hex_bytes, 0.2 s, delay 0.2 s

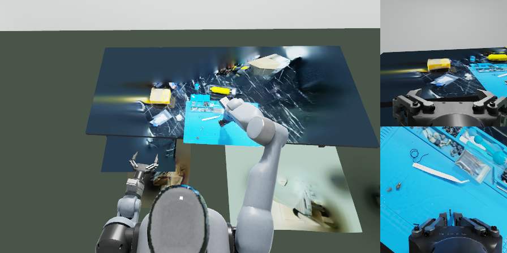R 177 1272 668, -11 98 17, 84 0 54, 13. L -238 1157 450, 15 26 95, 99 2 -16, 103. Camera 1286, -1 89 46, 100 1 0

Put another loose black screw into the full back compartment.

8037F88078067FE7F8FDA800800800800800800000
